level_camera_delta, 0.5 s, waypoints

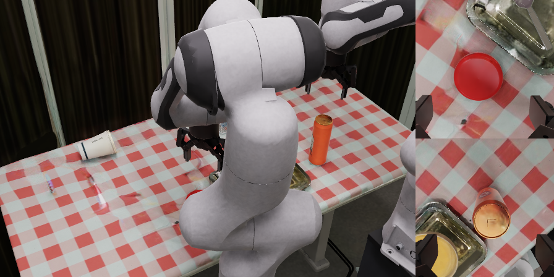R 324 819 1211, 1 100 0, 95 -1 -30, 85. L -10 914 1031, 0 100 0, 91 1 -41, 85. Camera 1059, 0 63 78, 100 0 0

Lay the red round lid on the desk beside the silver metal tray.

done
